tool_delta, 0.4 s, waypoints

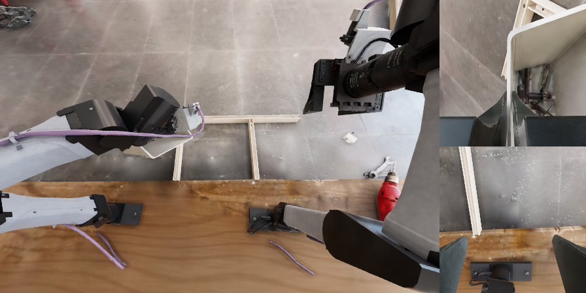R 259 315 233, 1 88 48, 100 1 -4, 87. L -204 419 267, 4 74 67, 24 65 -72, 4. Camera 618, -1 92 39, 100 2 0

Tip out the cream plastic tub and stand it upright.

R500500500 L524502485507510545496
